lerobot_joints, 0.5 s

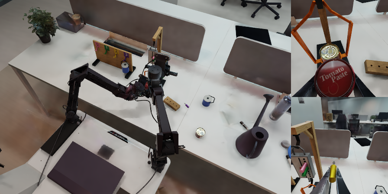R joints 38 71 67 0 31 0, 385 -127 390, 99 12 -8, 12 -99 2, 10. L joints -54 107 64 11 -43 -22, 376 -22 129, 89 -11 -44, -13 -99 -2, 52. Camera -399 -448 1189, 53 30 -80, 49 -87 0
{"right_j1.pos": 38.5, "right_j2.pos": 70.8, "right_j3.pos": 67.5, "right_j4.pos": 0.2, "right_j5.pos": 30.6, "right_j6.pos": 0.4, "right_grip.pos": 12, "left_j1.pos": -54.4, "left_j2.pos": 107.5, "left_j3.pos": 64.0, "left_j4.pos": 10.5, "left_j5.pos": -43.4, "left_j6.pos": -21.9, "left_grip.pos": 59}

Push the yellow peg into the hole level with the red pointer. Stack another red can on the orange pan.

{"right_j1.pos": 38.9, "right_j2.pos": 70.7, "right_j3.pos": 67.0, "right_j4.pos": 4.4, "right_j5.pos": 31.2, "right_j6.pos": -0.9, "right_grip.pos": 0, "left_j1.pos": -54.4, "left_j2.pos": 107.5, "left_j3.pos": 64.0, "left_j4.pos": 10.5, "left_j5.pos": -43.4, "left_j6.pos": -21.9, "left_grip.pos": 12}
